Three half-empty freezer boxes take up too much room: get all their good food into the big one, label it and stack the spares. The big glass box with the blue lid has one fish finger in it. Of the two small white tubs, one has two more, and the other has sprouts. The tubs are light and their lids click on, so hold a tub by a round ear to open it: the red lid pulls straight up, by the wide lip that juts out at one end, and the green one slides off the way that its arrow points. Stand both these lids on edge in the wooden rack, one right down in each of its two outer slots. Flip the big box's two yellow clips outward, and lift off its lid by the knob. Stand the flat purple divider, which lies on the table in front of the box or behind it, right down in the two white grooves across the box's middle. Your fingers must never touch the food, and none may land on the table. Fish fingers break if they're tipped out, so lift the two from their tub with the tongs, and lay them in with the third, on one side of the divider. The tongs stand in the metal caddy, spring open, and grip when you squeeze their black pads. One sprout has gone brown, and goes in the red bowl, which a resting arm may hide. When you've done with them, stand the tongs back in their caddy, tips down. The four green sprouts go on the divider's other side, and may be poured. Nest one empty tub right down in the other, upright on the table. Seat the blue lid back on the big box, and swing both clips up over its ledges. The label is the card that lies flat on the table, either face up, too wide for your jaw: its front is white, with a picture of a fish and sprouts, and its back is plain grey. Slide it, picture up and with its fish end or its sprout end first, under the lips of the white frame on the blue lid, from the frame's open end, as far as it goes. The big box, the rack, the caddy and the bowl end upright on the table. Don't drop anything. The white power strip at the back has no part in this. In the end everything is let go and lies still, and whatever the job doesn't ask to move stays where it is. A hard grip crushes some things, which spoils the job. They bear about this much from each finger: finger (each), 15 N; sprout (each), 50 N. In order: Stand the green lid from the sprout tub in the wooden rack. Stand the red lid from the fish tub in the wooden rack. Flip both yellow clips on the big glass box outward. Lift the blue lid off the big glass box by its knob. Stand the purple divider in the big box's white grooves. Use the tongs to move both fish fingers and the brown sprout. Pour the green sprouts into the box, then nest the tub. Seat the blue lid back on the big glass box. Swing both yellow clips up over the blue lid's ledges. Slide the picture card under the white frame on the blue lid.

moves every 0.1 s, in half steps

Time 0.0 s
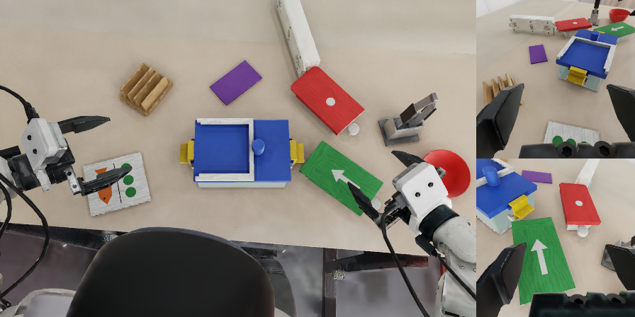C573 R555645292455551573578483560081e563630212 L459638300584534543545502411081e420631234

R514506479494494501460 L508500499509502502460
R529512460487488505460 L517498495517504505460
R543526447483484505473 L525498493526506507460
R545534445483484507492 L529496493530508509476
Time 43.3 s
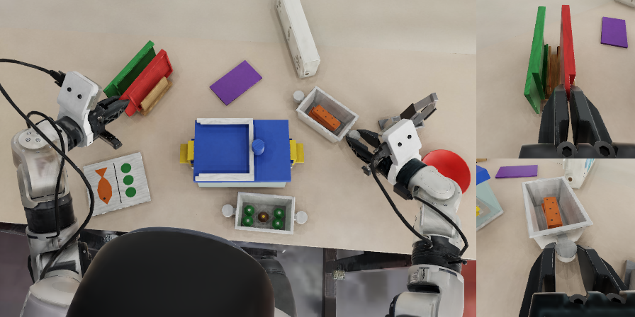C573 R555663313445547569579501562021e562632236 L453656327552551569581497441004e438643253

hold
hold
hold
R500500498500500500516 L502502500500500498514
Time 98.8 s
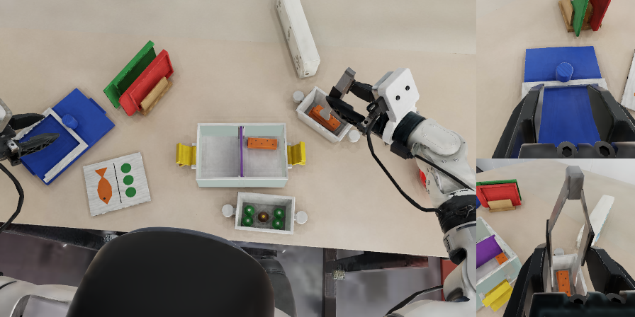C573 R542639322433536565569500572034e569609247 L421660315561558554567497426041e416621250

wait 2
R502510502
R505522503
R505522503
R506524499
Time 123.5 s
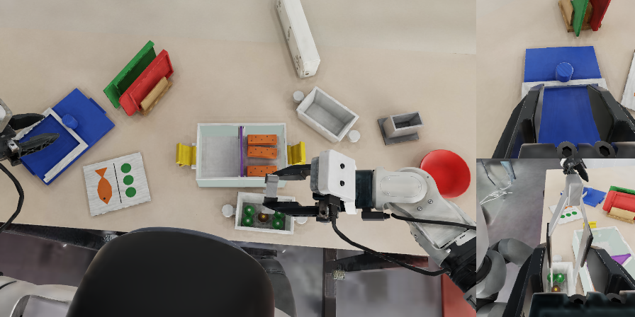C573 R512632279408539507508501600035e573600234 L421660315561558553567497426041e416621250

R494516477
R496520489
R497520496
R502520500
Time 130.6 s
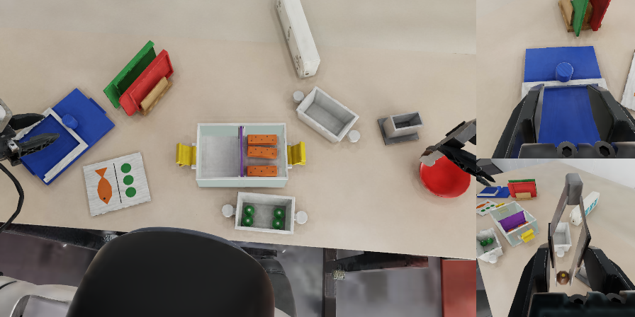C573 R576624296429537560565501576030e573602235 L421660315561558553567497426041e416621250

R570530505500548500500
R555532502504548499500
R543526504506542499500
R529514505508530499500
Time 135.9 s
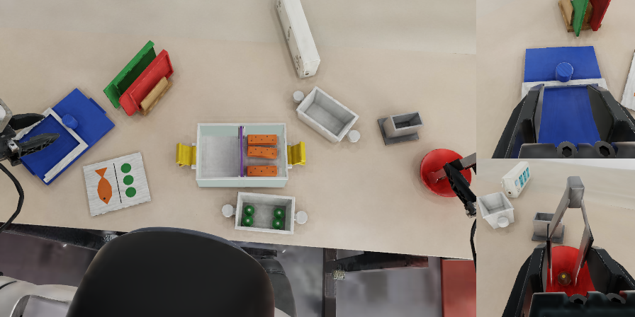C573 R592649295469535588594498534035e572614227 L421660315561558553567497426041e416621250

hold
R500486500
R500470500
R498444502
R499422508
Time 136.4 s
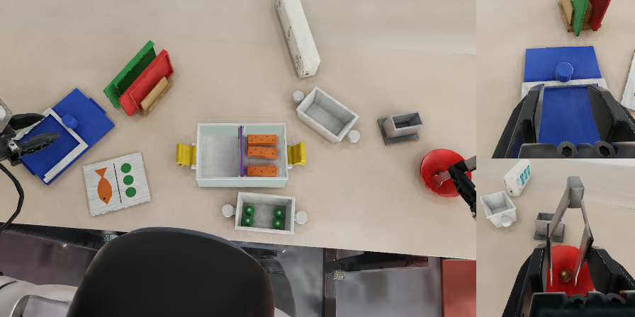C573 R592645293469539587594498534035e573609225 L421660315561558553567497426041e416621250

R492408524504504501500
R483406538502506502500
R470440556496508503500
R460480570494510503500
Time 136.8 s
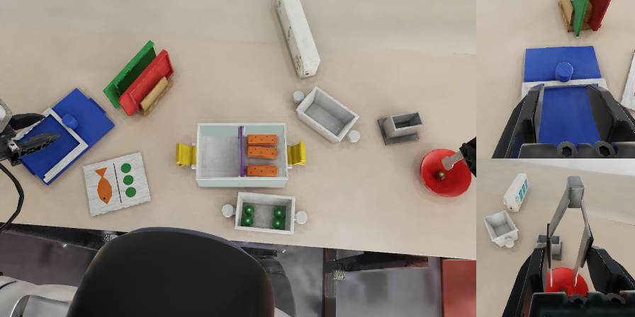C573 R590633299473541587595499530035e573598225 L421660315561558553567497426041e416621250

R458504573492510499500
R463512566489510496500
R468508559489510496500
R473506552491508496500
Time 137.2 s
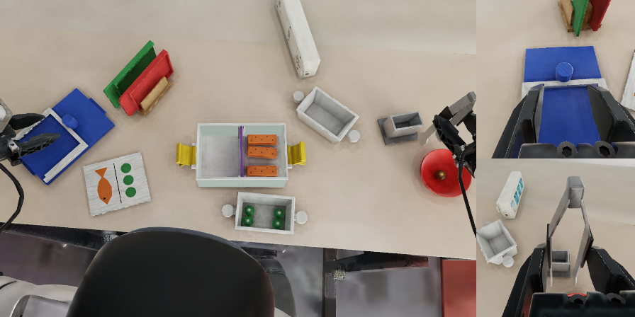C573 R583636310478547585597500525035e573601229 L421660315561558553567497426041e416621250

R477504541493506497500
R487500527
R488496525498502498500
R487490527500502498500
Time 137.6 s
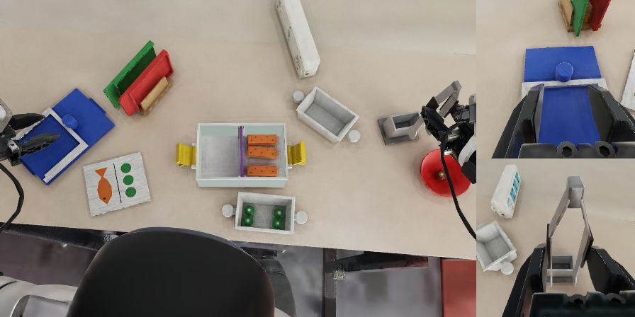C573 R580638315480552583597501523035e573603232 L421660315561558553567497426041e416621250

R487490527
R492490522502504498500
R492488522
R490486524502502498500
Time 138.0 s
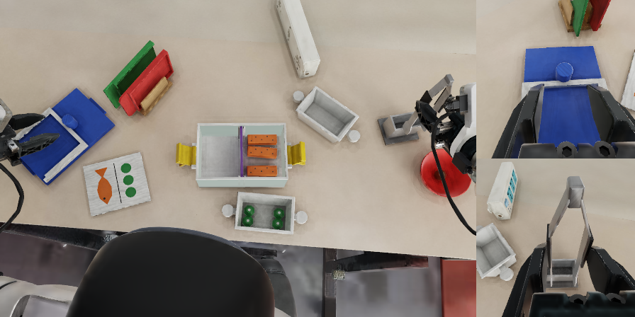C573 R579639317483554582598500520035e573604234 L421660315561558553567497426041e416621250

R486486525
R493486520
R496486513
R498482511506500499500
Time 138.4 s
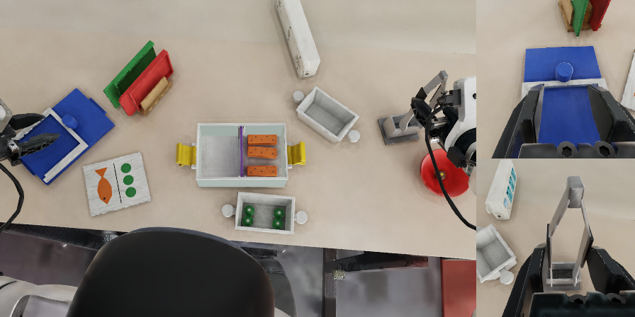C573 R578640319483555582598500520035e572604236 L421660315561558553567497426041e416621250

R496480511506500499500
R494480511506500499500
R494478511508498501500
R494482509506498501500
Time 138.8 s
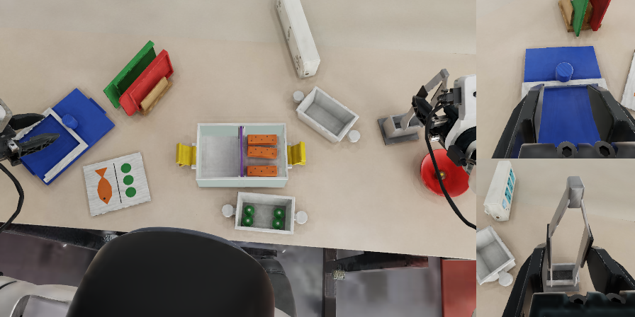C573 R579639319484555582598499519035e572604236 L421660315561558553567497426041e416621250

R495484507506498501500
R497492505
R498496502
hold
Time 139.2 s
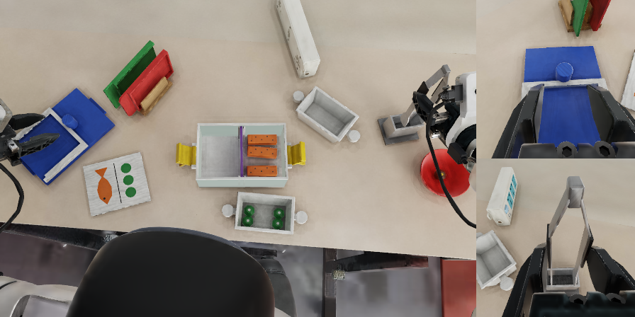C573 R578638320484553583598499520035e572604237 L421660315561558553567497426041e416621250

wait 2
R500510502
R501522504
R501526506500500502500
R505528505
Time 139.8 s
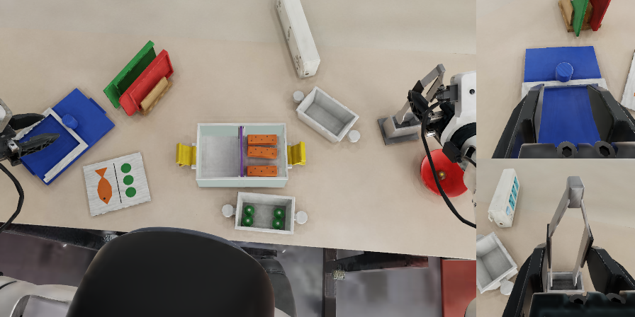C573 R577639322482551584598500521035e572606237 L421660315561558553567497426041e416621250

R508528499506502501500
R508526490512502500500
R507520484518502501500
R504508489523500502500
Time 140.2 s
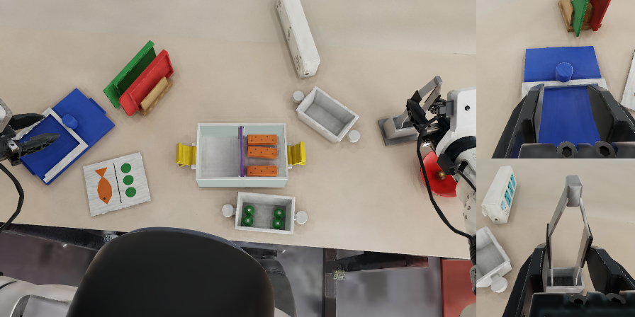C573 R578644320483546587598499520035e572610236 L421660315561558553567497426041e416621250

R501510492521500502500
R501514496515500503500
R505514495510500500500
R506514497
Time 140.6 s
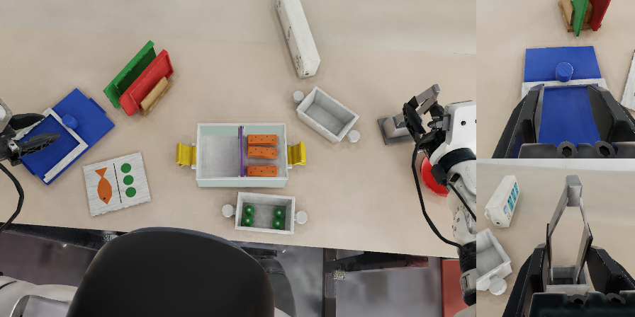C573 R578646319482537591598500520035e571614235 L421660315561558553567497426041e416621250

R506518497
R504522497
R503524495
R503520493
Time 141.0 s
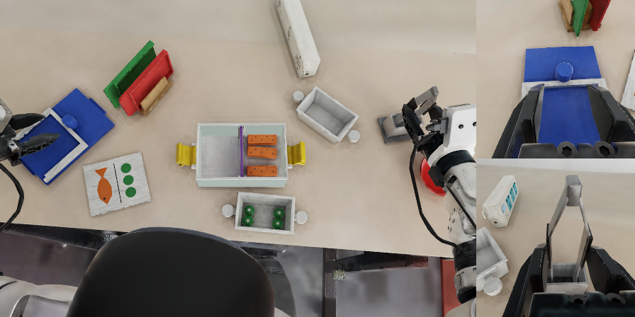C573 R578648319482535592598500520035e571616235 L421660315561558553567497426041e416621250

R503518493
R501514494
R501514494
R501512494
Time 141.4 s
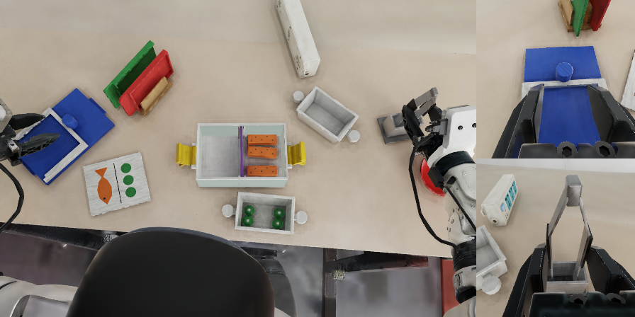C573 R578649319482535592598499520035e571616235 L421660315561558553567497426041e416621250

R501512494
R499508496
R500506498
R502504498
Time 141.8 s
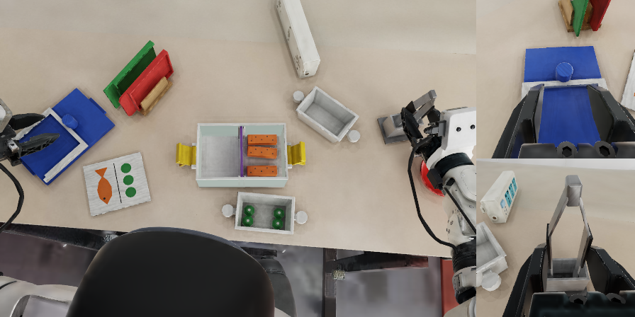C573 R578650319482536591598499520035e571616235 L421660315561558553567497426041e416621250

hold
hold
R502502500500500500519
R502502500500500500519
R500502500500500500511
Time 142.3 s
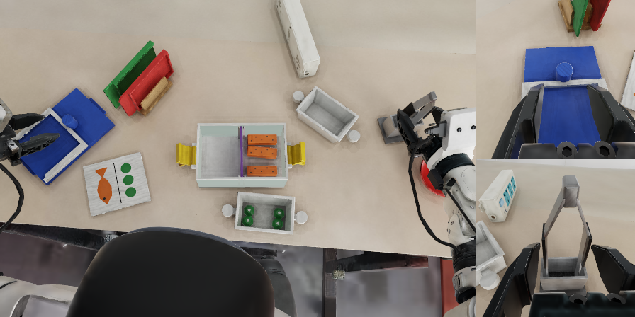C573 R579650319482537591598499520053e571616235 L421660315561558553567497426041e416621250

hold
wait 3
R504490477
R507480452
R497474438500492502487
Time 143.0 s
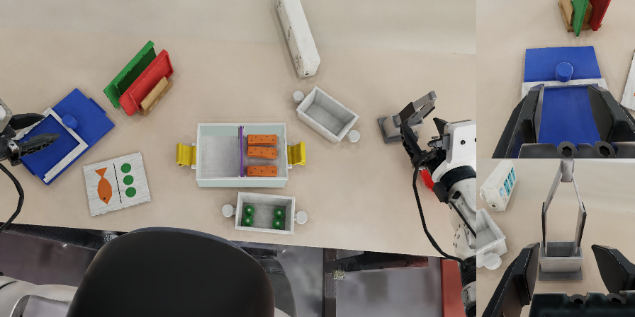C573 R580651312482540590598498520051e572614231 L421660315561558553567497426041e416621250

R481466442505484505487
R460480448505470505492
R447492455507462503500
R439502458504456501500
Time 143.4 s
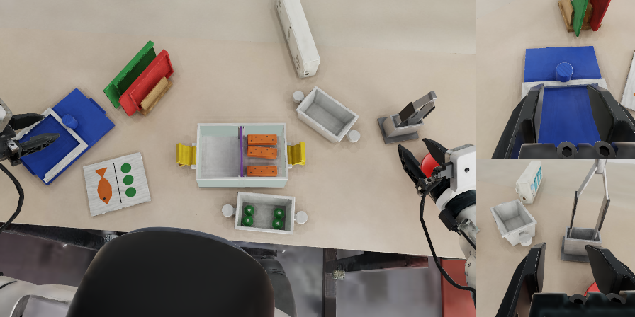C573 R574649303466538586593500537041e573609225 L421660315561558553567497426041e416621250

R441508454502454500500
R440516450500454498500
R444520447500454498500
R442522448498454498500
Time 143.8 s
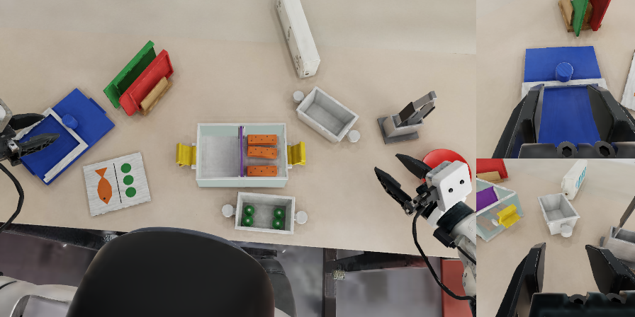C573 R562651295443537573579500561041e573611224 L421660315561558553567497426041e416621250

R444524447498454498500
R443524445498454498500
R443524443498454498500
R443522445498454498500
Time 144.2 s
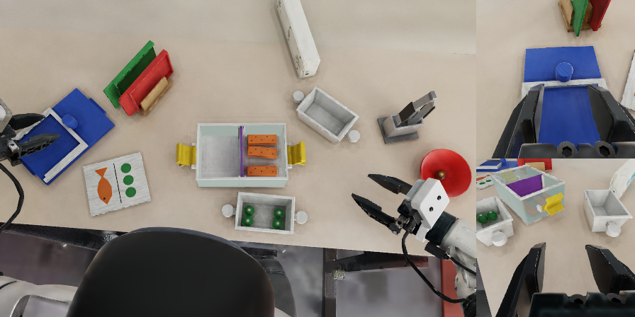C573 R552654286425538555559500581041e572613224 L421660315561558553567497426041e416621250

R446522449498458498500
R463516464498470498500
R470514469498476498500
R471512473498478500500
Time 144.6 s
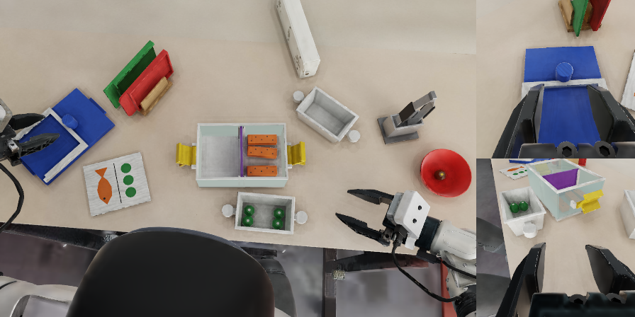C573 R545657280417539540543500590041e572615224 L421660315561558553567497426041e416621250

R471512473498478500500
R475510476498480500500
R483506485498486500500
R485506486498490500500
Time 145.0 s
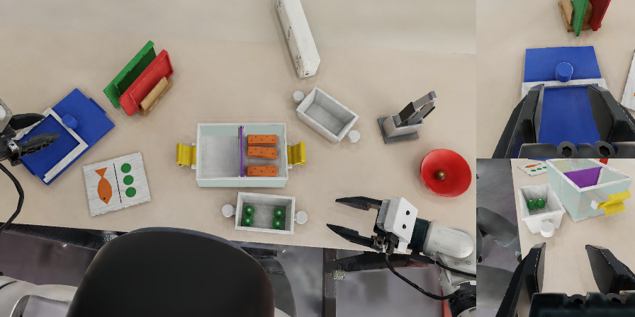C573 R541658277413539530533500594041e572617225 L421660315561558553567497426041e416621250

R488506488498490500500
R485504486498490500500
R485504486498490500500
R485506484498490500500e497510494
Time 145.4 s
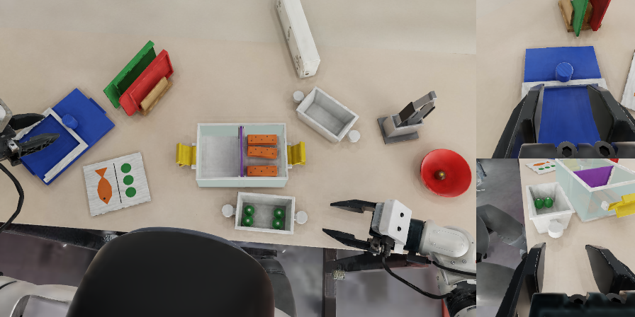C573 R539659275412540525528500596041e571617225 L421660315561558553567497426041e416621250

R488504488498492500500e497512494
R493500495
hold
hold
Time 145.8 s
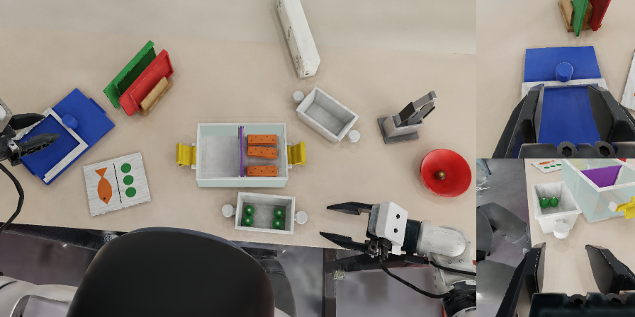C573 R538660274411540523525500597041e571618224 L421660315561558553567497426041e416621250

hold
hold
hold
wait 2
R483508505
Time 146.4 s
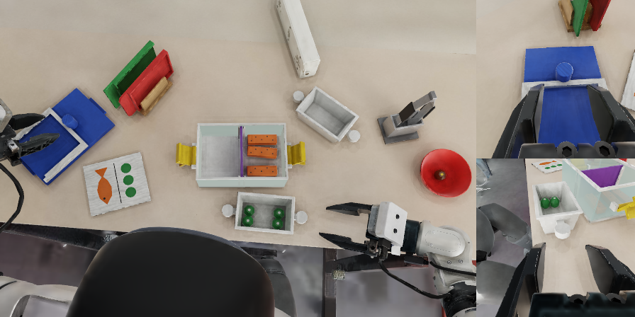C573 R537660274411540523525501597041e571618224 L421660315561558553567497426041e416621250

R469512508502498500500
R463518507
R468516504
R474514505
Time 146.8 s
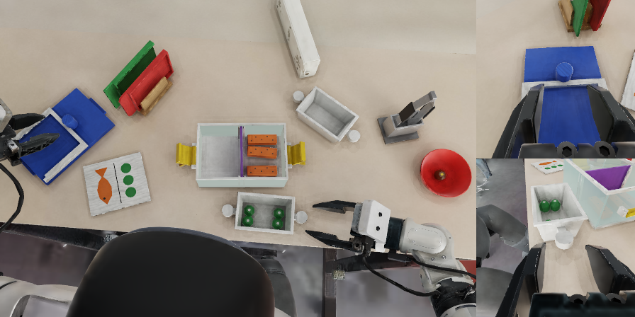C573 R532662275411539523525500597041e570620225 L421660315561558553567497426041e416621250

R478510504
R484508503
R486508503
R484508503
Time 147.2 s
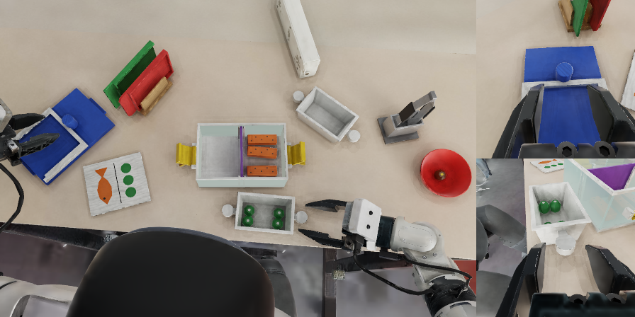C573 R529663276411540522525500597041e570621226 L421660315561558553567497426041e416621250

R482508503
R484506503
R488504502
R494502499
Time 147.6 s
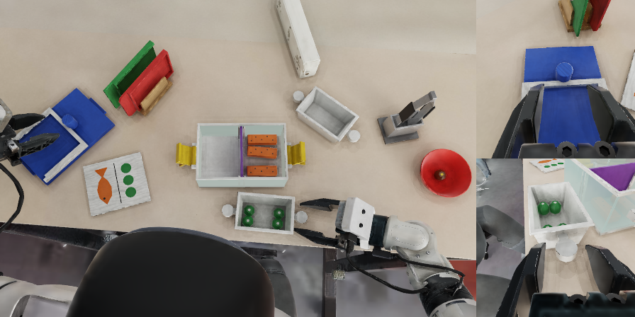C573 R527664276411540522525500597041e570622226 L421660315561558553567497426041e416621250

R496502499500498500460
R498502498500498500460
R498502498500498500474
R500502500502498500480
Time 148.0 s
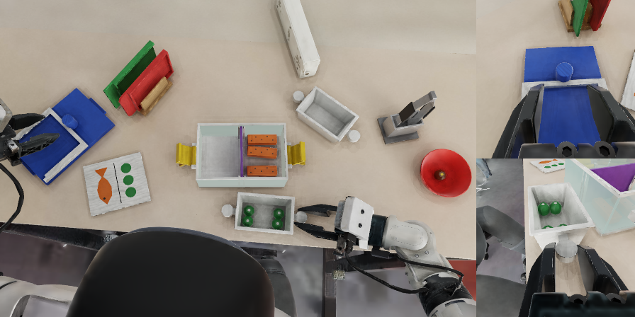C573 R527664276411540522524500597021e570622226 L421660315561558553567497426041e416621250

R500502500500498500480
R500502500500500500480
hold
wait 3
R500474498
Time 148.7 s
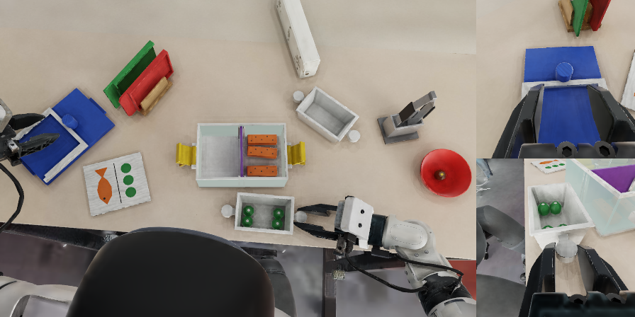C573 R527664276411540522524500597021e570621226 L421660315561558553567497426041e416621250

R500448500
R498418500
R492402510505500505490
R490388512503500506490
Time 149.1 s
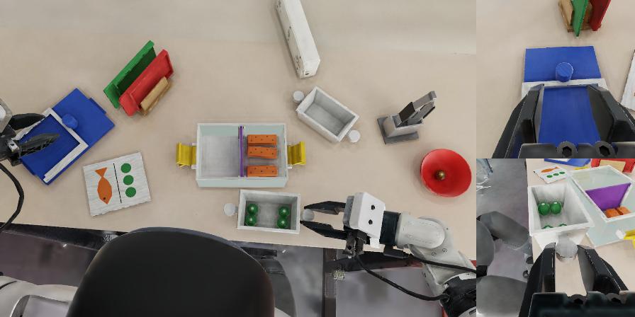C573 R528652275412543521524501597021e573611225 L421660315561558553567497426041e416621250

R489376516503500506490
R486406543503498508490
R479442571505496507490
R481474575503496508490
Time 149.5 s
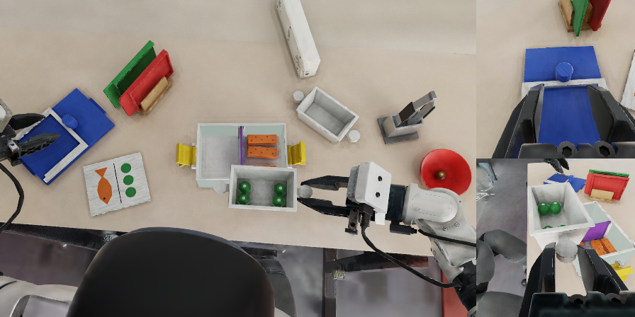C573 R525638283410539520521500598021e573607229 L421660315561558553567497426041e416621250

R495502574
R497520572
R495526574498498498490
R497526574
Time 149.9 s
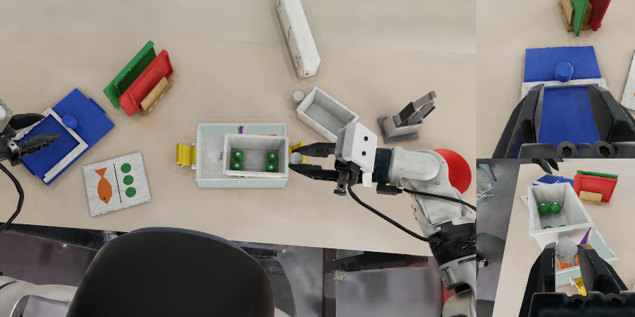C573 R522641296409538518520501598021e570615239 L421660315561558553567497426041e416621250

R498522567500498498490
R501518559
R501512549
R502502532
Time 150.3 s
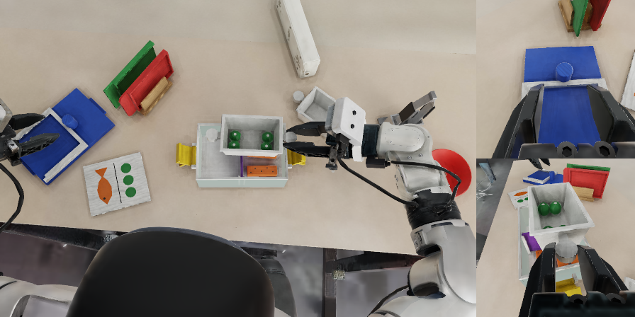C573 R521646305410539517519502598021e564620249 L421660315561558553567497426041e416621250

R501498526504498499490
R498496525506496501490
R495494527506496501490
R498494525
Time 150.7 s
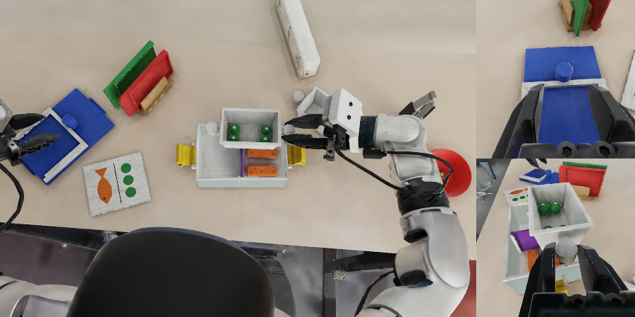C573 R521647309410540516519502598021e561621253 L421660315561558553567497426041e416621250

R498492521
R496492521
R496492521
R495492517
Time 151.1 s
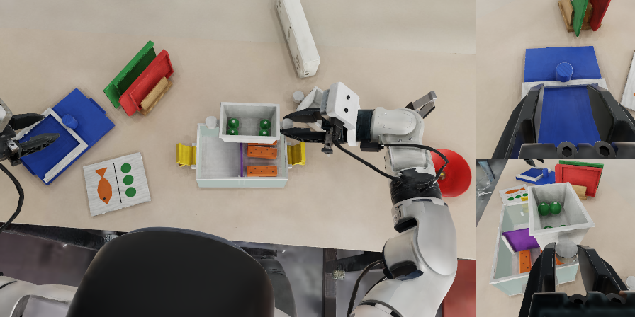C573 R521648312410540516519502598021e558621256 L421660315561558553567497426041e416621250

R498490511
R497486507
R495484507506496501490
R495484507506496501490
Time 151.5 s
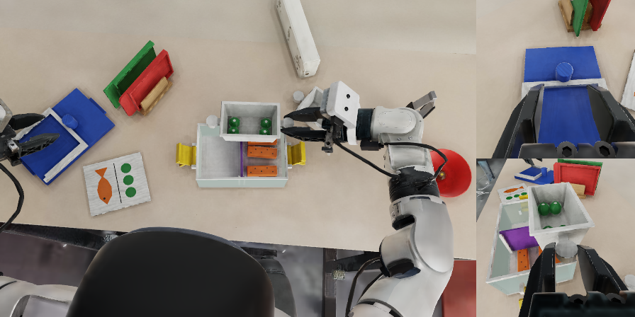C573 R521648312410540516519502598021e558621257 L421660315561558553567497426041e416621250

R495484505504496501490
R496488503
R498492502
R498494502
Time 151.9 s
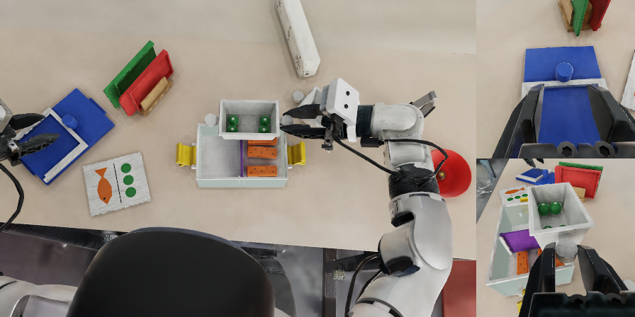C573 R521647313410540515517501599021e557621258 L421660315561558553567497426041e416621250

R498496502
hold
hold
R500496500510502498490
R500494500515502493490
